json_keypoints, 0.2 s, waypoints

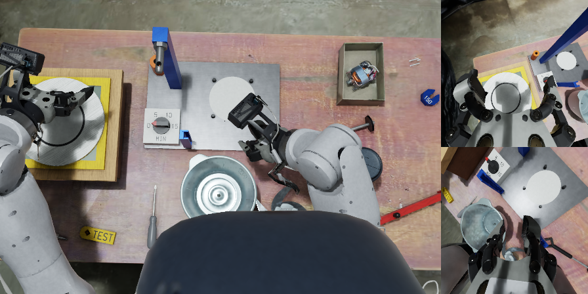R 368 -33 157, 27 54 -80, 73 -65 -20, 36. L 459 349 267, 78 -20 -59, -26 -97 -1, 121. Camera 188 23 1067, 17 0 -98, 3 -100 0
{"right": {"points": [335.7, -98.4, 252.5, 347.5, -15.1, 162.5, 388.3, -51.3, 151.6]}, "left": {"points": [365.8, 373.8, 338.6, 440.9, 281.4, 266.7, 477.6, 417.1, 268.2]}}

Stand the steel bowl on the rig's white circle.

{"right": {"points": [326.7, -94.3, 245.0, 327.6, -10.6, 154.6, 371.2, -42.0, 142.8]}}
